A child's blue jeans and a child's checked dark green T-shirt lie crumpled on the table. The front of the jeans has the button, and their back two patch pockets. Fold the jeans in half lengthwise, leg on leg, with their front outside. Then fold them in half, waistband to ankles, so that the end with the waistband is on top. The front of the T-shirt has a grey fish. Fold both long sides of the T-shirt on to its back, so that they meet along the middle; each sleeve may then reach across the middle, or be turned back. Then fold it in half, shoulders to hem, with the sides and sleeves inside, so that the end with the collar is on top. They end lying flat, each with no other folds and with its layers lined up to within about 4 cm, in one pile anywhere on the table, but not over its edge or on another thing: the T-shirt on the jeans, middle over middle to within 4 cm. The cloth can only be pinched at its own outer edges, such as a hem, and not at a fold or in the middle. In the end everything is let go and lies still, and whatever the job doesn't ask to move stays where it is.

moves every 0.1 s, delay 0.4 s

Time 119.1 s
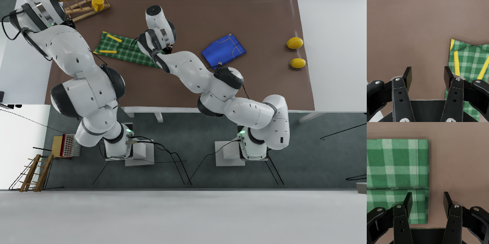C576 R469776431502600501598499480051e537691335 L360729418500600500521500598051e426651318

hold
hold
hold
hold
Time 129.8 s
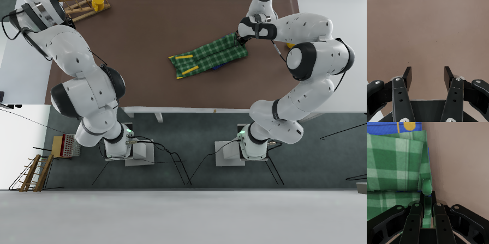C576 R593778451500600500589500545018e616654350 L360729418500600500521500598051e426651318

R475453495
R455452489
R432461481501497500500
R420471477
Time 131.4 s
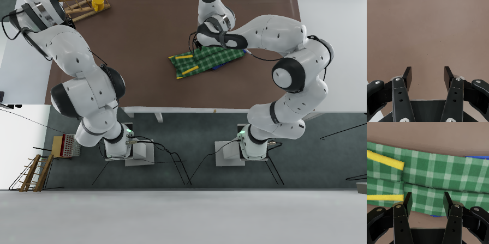C576 R528758432503600502588496548051e598652345 L360729418500600500521500598051e426651318

R425517493498500502500
R440525498498500502500
R462536504497501502500
R477542507498501502500
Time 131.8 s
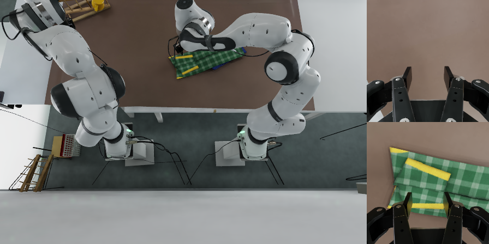C576 R501759424502600502587497550051e592658355 L360729418500600500521500598051e426651318

R486543509498501502500
R488541509499501503500
R488532508500501504500
R488525507501501504500
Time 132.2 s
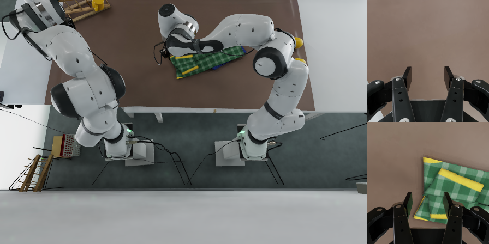C576 R486766421503600501586497550051e584666363 L360729418500600500521500598051e426651318

R488519505501501503500
R490517504501501503500
R490516504501501503500
R490517505502501503500
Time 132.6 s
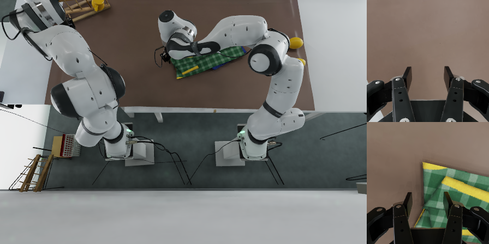C576 R485777422503600499586498550051e582671368 L360729418500600500521500598051e426651318

R490514505502500503500
R491511504501500503500
R491509503501500503500
R491509503501501503500e495503501
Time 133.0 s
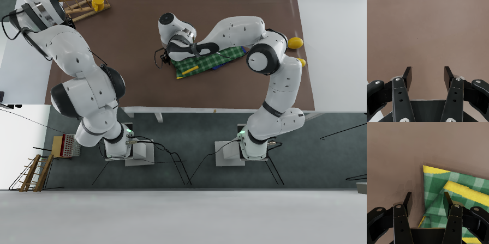C576 R485781422503600498587498550051e581673369 L360729418500600500521500598051e426651318

R491509503501501503500
R491508503501501503500
R492508503500500503500
R492508503500500503500
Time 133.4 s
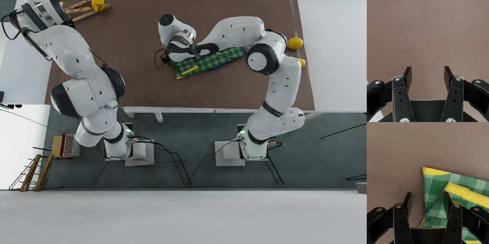C576 R485782422503600499587498550051e581673370 L360729418500600500521500598051e426651318

R492508502500500503500
R493508502500500503500
R493508502500500503500
R493508502500500503500
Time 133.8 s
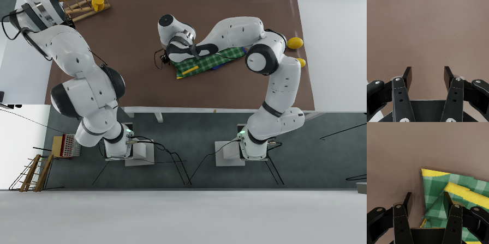C576 R485782422503600500587497550051e581673369 L360729418500600500521500598051e426651318

R493508502500500503500
R493508501
R494508501
R494497501499500503479
R494487501499500503479
R491483504499500503481
R487483504499500503500
R489485503
R492488501
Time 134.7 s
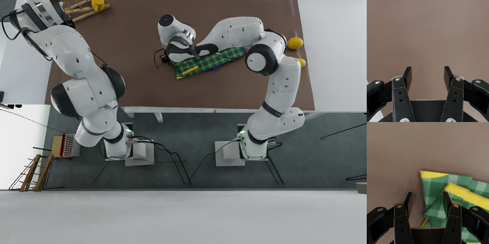C576 R484782423503600501587497550041e580673369 L360729418500600500521500598051e426651318

R495498499497500501500
R497505498497500501500
R497510498497500501500
R496514498497500501500
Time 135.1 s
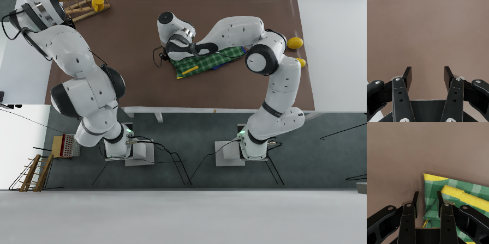C576 R483779425501600502587498549030e580673369 L360729418500600500521500598051e426651318

R496514498
R495513499
R494510500
R494511500
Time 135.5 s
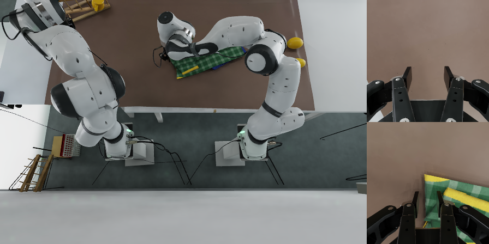C576 R483780425501600502587498549030e580673369 L360729418500600500521500598051e426651318

R494511500
R494511500
R494510500
R494510500
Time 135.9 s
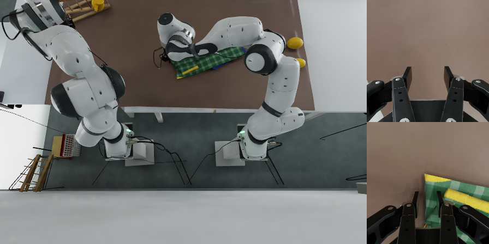C576 R483781425502600501587498549030e580674370 L360729418500600500521500598051e426651318

R494510500
R494510500
R494510500
R495510500
R495508500498500502470
R495505500498500502470
R495505500498500502472
R495506499498499502487
R495506499498499502488
R494506499498499502488
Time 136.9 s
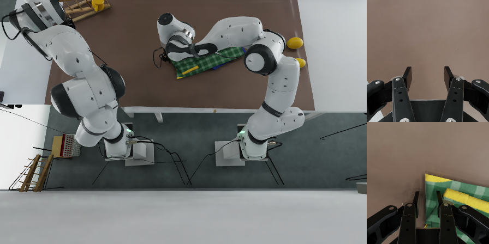C576 R483781425502600501587498549020e580674370 L360729418500600500521500598051e426651318

R494506499498499502488
R495506499
R494506499
R494506499
R494506499
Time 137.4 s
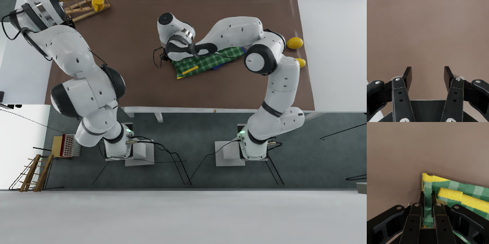C576 R483781425502600501587498549012e580674370 L360729418500600500521500598051e426651318

R494506499
R494506498
R494506498
R497499499498499504490
R499492500497499506490
R503477502497499510490
R509463503496500514490
R521447506496500517490
R533435508497500518490
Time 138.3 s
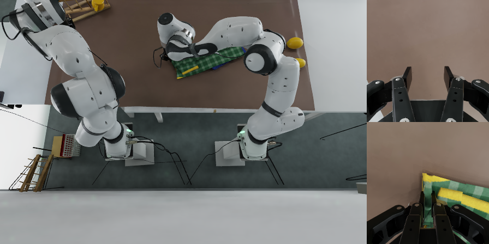C576 R483781425501600501587498549012e580673370 L360729418500600500521500598051e426651318

R543431508498501519490
R549432507499501518490
R553438506499501517490
R554444507499502516490
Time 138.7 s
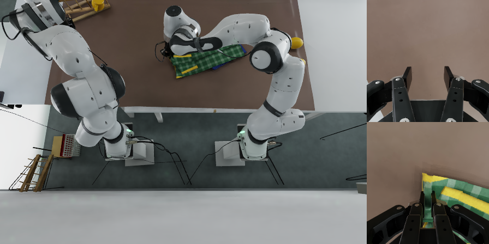C576 R482773428487599496587514548012e587671369 L360729418500600500521500598051e426651318

R555450508499502516490e526466446
R554454510499503516490e518470447
R556458512499503515490
R558462511498503513490
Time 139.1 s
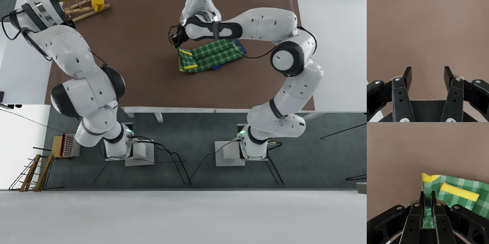C576 R493753432465593492582535546012e602661361 L360729418500600500521500598051e426651318

R561467511497503512490
R561471512496503512490
R562481513496503512490
R562488514496503511490
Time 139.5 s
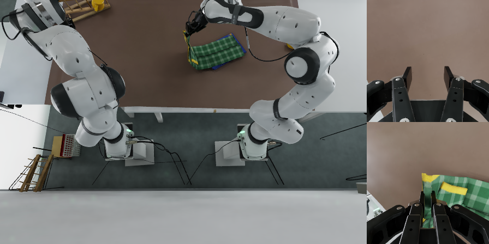C576 R508737438446584490574553542012e611654351 L360729418500600500521500598051e426651318

R560501514496503509490e518501495
R556509513496503508490e520504501
R553519514496503506490
R551525514496504504490
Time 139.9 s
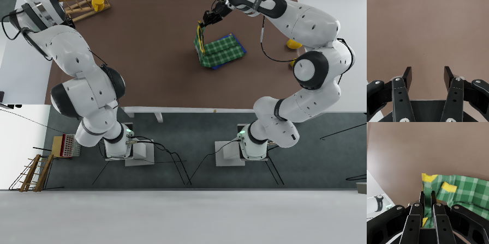C576 R528728444435576490568563536012e618652344 L360729418500600500521500598051e426651318

R549532513496504503490
R547537513496503502490
R544543513496502501490
R541546514496502501490
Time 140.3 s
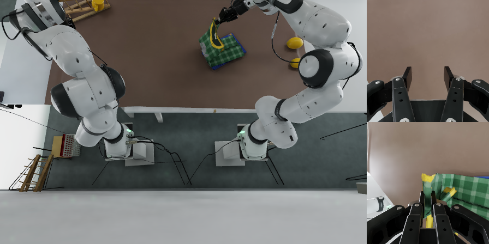C576 R547731450431572492567568531012e624653344 L360729418500600500521500598051e426651318

R537550516496502501490
R534551518496502501490
R528548518496501501490
R524545517496500501490
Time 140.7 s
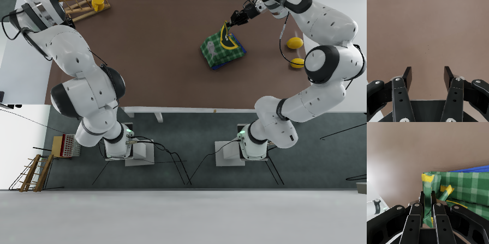C576 R564743454430571493568569523012e631657348 L360729418500600500521500598051e426651318

R517535515
R513527514498500500490e508519520
R507515511e502511512
R504506509
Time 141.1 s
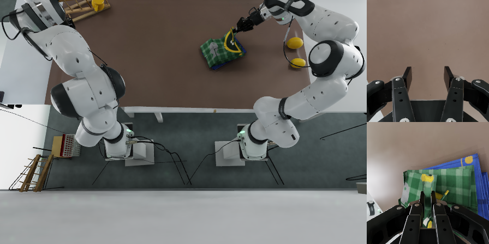C576 R575759457430571491569570517012e639664355 L360729418500600500521500598051e426651318

R502499506
R501496505502499498490
R502496505
R502497504
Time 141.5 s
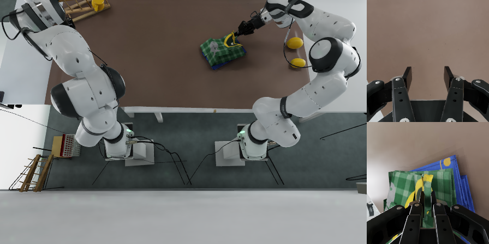C576 R579768459429569489568572513012e643670360 L360729418500600500521500598051e426651318

R502497503
R501498502
hold
hold
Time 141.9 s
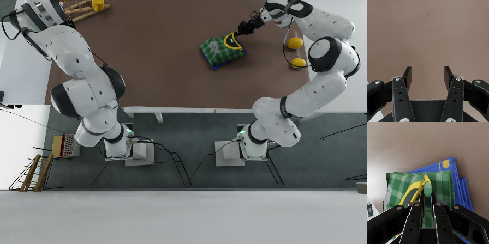C576 R579768460429570489568572514012e642670361 L360729418500600500521500598051e426651318

hold
hold
hold
hold
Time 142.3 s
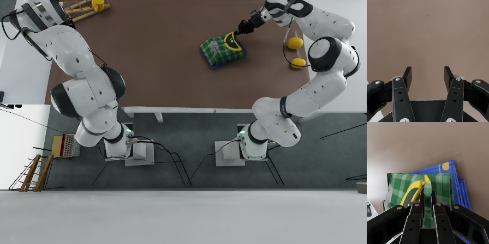C576 R580768461430570490569571515012e642670361 L360729418500600500521500598051e426651318

hold
hold
hold
hold
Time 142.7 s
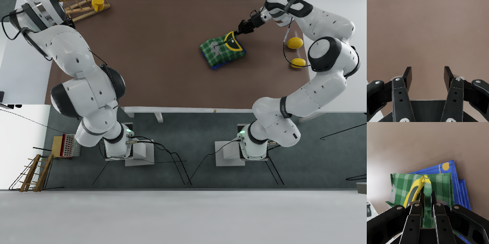C576 R580768461430570490569571515012e642670361 L360729418500600500521500598051e426651318

hold
hold
hold
hold
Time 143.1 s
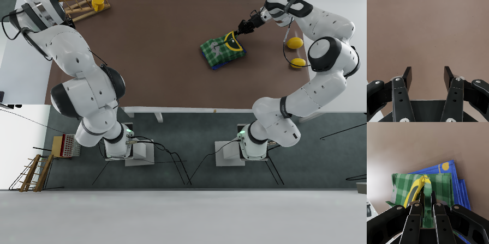C576 R580768461430570490569571515012e642670361 L360729418500600500521500598051e426651318

hold
hold
hold
R500500498
hold
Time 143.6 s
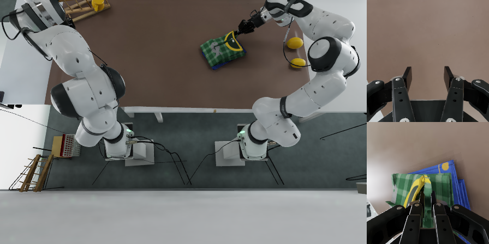C576 R580767461430571490569571515012e642670361 L360729418500600500521500598051e426651318

hold
hold
hold
hold
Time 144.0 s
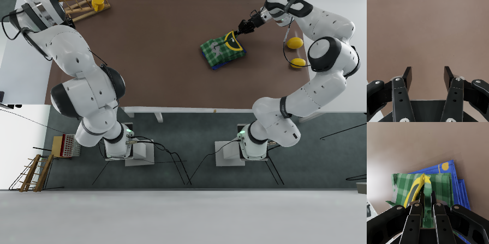C576 R580767461430571490569571515012e642670361 L360729418500600500521500598051e426651318

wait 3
R498494498
R497488496
R495477493500502501490
R492467490500504501490
R490459482500507501490
R490457475500509501490
R492461469500510500490
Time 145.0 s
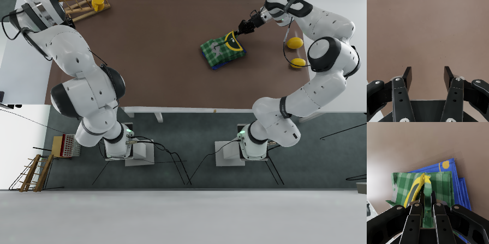C576 R580767461431571489570570515012e641669360 L360729418500600500521500598051e426651318

R495467466500511499490
R497476470500510498490
R500483474501508498490
R501491483502505498490
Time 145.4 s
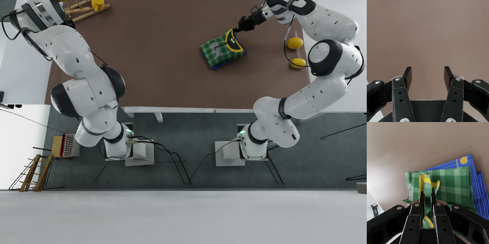C576 R576755457429570493569572512012e637662353 L360729418500600500521500598051e426651318

R502495491502502499490
R501496498
R499495501503500502490e493498498
R498493503503500504490e497499499
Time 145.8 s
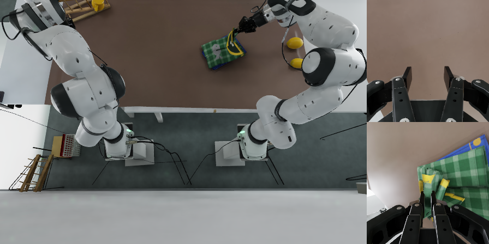C576 R574748449429570499570571504012e626653341 L360729418500600500521500598051e426651318

R498493503503500504490
R500494503502499502490
R500496502
R500497501
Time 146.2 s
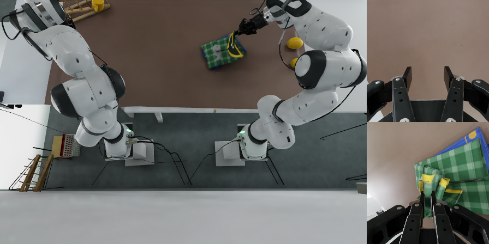C576 R575748447431572500572569502012e620650339 L360729418500600500521500598051e426651318

R499497501
R499497502
R500497502
R500498502
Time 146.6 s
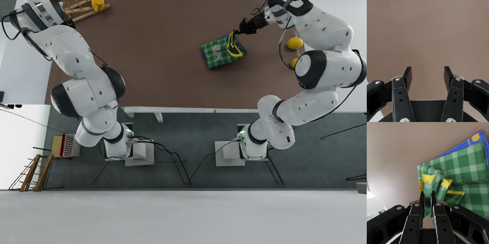C576 R575747447429571501571571504012e620650338 L360729418500600500521500598051e426651318

hold
hold
hold
hold
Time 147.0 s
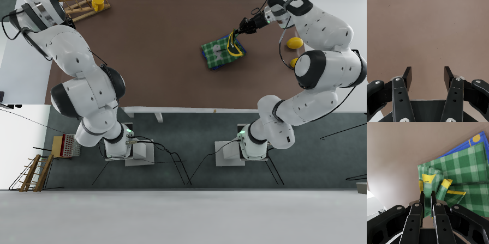C576 R575747448429571501571571504012e620650338 L360729418500600500521500598051e426651318

hold
R503506499500502500490
R506512499500504500490
R512522498500506500490
R517532497500509500490
R520540498501509499490
R520544499501509500490
